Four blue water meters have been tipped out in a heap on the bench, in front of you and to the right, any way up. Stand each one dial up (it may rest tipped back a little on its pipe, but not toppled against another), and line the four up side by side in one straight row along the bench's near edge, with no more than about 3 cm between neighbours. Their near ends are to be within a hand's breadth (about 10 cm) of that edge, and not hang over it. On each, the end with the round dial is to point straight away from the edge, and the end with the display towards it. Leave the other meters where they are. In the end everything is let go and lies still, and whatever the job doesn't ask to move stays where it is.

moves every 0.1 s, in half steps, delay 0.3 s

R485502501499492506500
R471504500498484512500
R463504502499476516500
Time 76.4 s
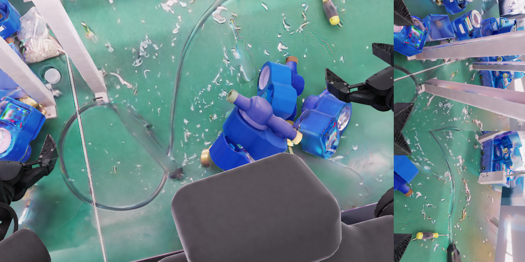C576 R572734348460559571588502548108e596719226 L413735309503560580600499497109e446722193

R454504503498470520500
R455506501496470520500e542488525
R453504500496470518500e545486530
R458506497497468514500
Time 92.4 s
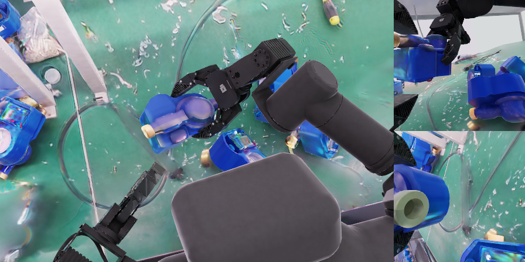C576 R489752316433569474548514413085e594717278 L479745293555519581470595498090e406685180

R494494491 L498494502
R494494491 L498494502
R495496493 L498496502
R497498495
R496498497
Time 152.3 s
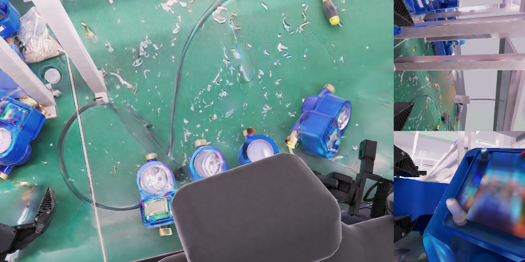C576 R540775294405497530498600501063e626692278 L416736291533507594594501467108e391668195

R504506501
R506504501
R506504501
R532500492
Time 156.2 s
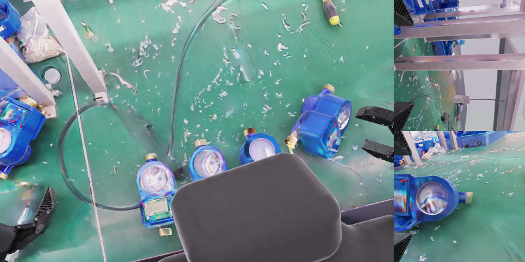C576 R584773318428554543536583456108e642655267 L416736291533507594594501467108e391668195

hold
R479516514
R457532528498498502500
R455530527
R465526523
R467528522
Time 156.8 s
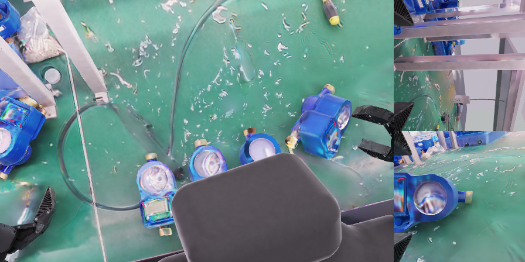C576 R582775320427554542535582455108e641658269 L416736291533507594594501467108e391668195

R467524520
R474518517
R490510510500500500474
R497504504500500500474
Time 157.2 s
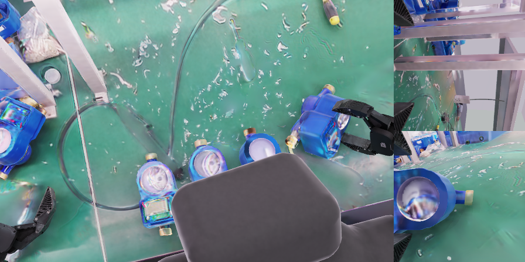C576 R572782325426554541535582455108e639665274 L416736291533507594594501467108e391668195

R502500500500500500479
R502500500500500500491
hold
hold
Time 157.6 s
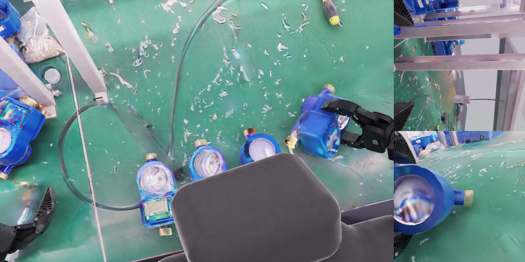C576 R571783326426554541535582455087e638667276 L416736291533507594594501467108e391668195

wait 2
R500500500500500500460
R500500500500500500460
R500500500500500500460
R500500500500500500460
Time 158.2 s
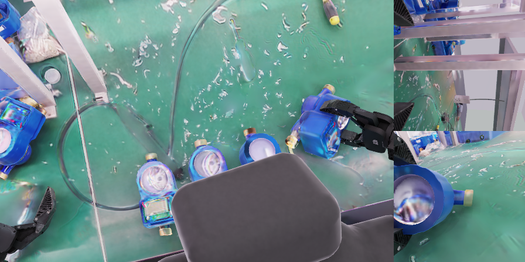C576 R571783326426554541535582455081e638667276 L416736291533507594594501467108e391668195

R500500500500500500460
R500490500
R500482500
R500466500
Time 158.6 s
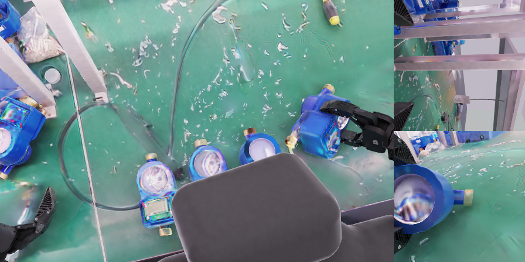C576 R571783326426554541535582455080e638667276 L416736291533507594594501467108e391668195

R499452506
R496438511
R495430513
R496420511
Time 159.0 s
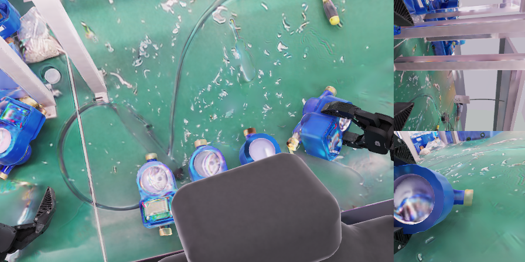C576 R572781325427556540536581454080e639664274 L416736291533507594594501467108e391668195

R498412512
R498440512
R495470513
R496488507
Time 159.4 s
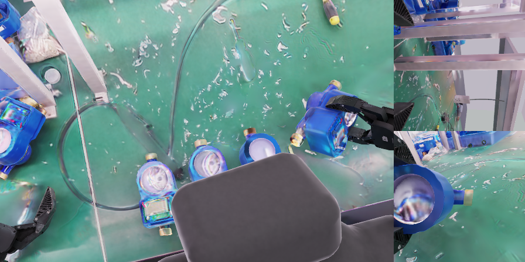C576 R572767325427556540537581454080e642656269 L416736291533507594594501467108e391668195

R496486507
R496486509
R496488509
R496490507
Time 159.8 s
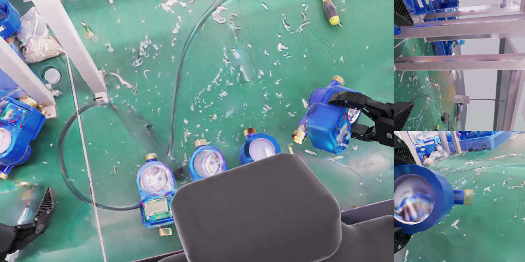C576 R572765325427555540536581454080e642653266 L416736291533507594594501467108e391668195

R497492504
R500496502
hold
hold
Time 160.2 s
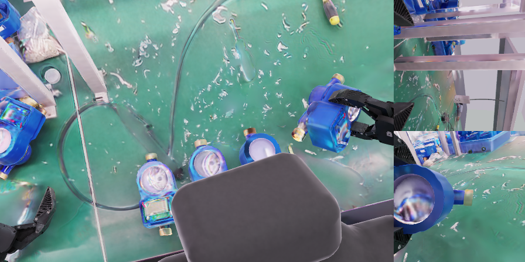C576 R571763326427554541536582455080e642653266 L416736291533507594594501467108e391668195

hold
R500488500
R500476500
R499478496500494492490
R498486491499490485490
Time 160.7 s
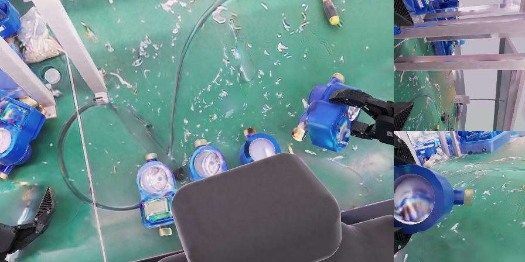C576 R571763326426554541535582455080e642652266 L416736291533507594594501467108e391668195

R494492489500486482490
R492496488501484478490
R493502486499482475490
R493504484500480471490
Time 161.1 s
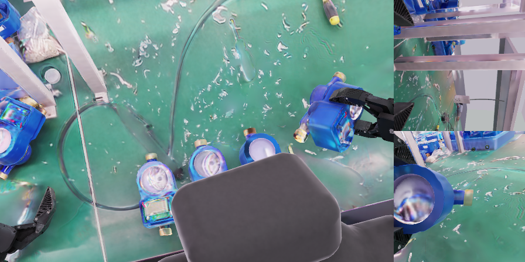C576 R571760325429559537543579457080e643649263 L416736291533507594594501467108e391668195

R491504484500478469490
R489504483500476471490
R491504486500476471490
R489506483498478471490
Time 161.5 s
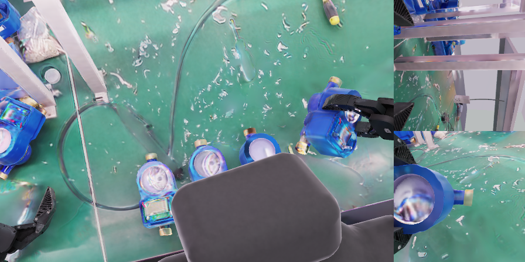C576 R570761321437573527564568463080e643646262 L416736291533507594594501467108e391668195

R483506482498476471490
R481506482500474471490
R483506484500476471490
R483506482498476471490
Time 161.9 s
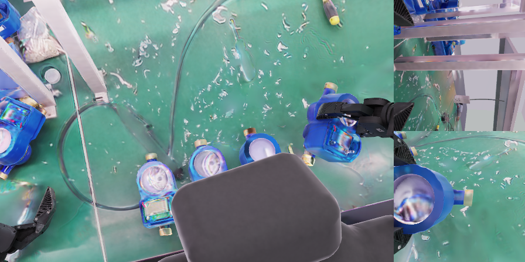C576 R570762317452586516583550475080e643647264 L416736291533507594594501467108e391668195

R485508483498474471490
R485508485500474471490
R485508485500476471490
R484508480500476471490
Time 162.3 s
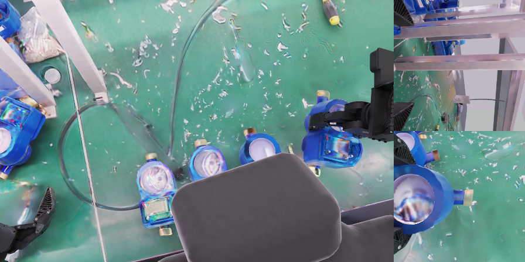C576 R568764313471595508595530490080e641652269 L416736291533507594594501467108e391668195

R486508481498474471490
R486508481498474471490
R487516485500474471490
R489524483500474471490
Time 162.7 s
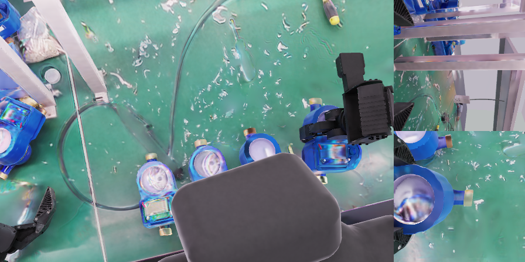C576 R567765309494600503599506510080e637661279 L416736291533507594594501467108e391668195

R493532484498484481490
R496534491500494492490e481536510
R505532495499498494490e489526502
R505526495
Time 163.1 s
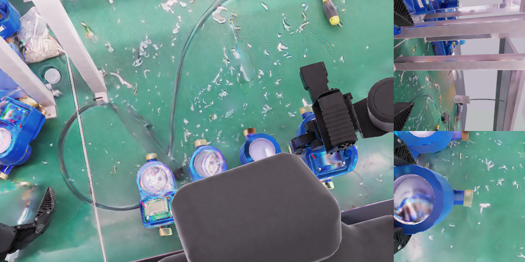C576 R565768307510599503597490524080e632670287 L416736291533507594594501467108e391668195

R505516497
R505514495
R505516495
R503518495
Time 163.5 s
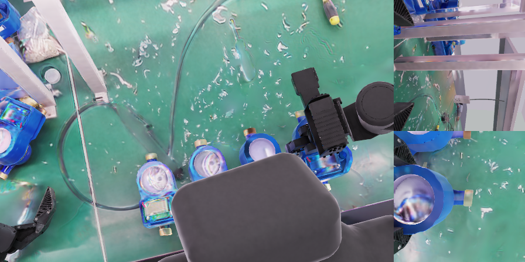C576 R564773307511599503596488526080e629674288 L416736291533507594594501467108e391668195

R503516496
R503516495
R505512495
R505508495
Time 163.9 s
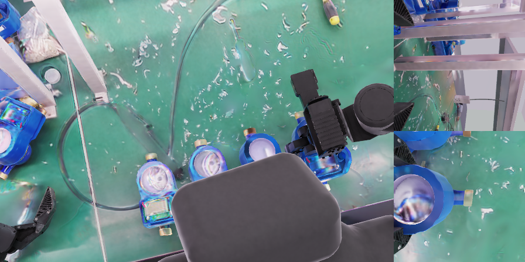C576 R564776306511599503596488526080e629675289 L416736291533507594594501467108e391668195

R505504497
R505504497
R503504496
R505504497
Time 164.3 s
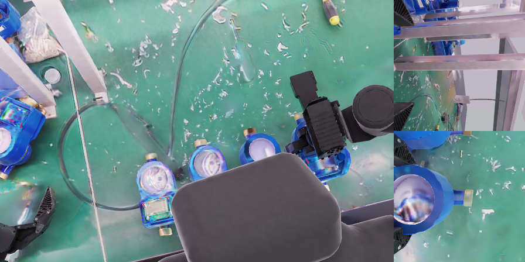C576 R564777306511599503596488526080e629676289 L416736291533507594594501467108e391668195

R503502496
hold
hold
hold
hold
